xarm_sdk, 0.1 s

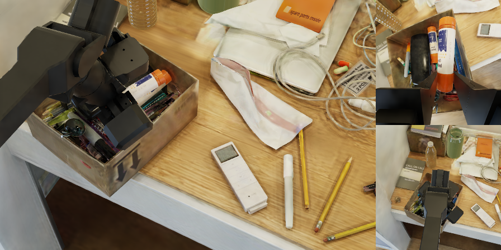R 443 82 158, 43 4 -90, -37 -90 -21, 21. Camera 15 -312 932, 48 29 -83, 52 -85 0
arm.set_servo_cartesian([443.3, 82.1, 158.2, -166.6, -22.1, -27.5])
arm.set_gripper_position(209)

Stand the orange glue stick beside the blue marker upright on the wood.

arm.set_servo_cartesian([443.1, 80.2, 160.0, -164.5, -22.1, -30.5])
arm.set_gripper_position(101)
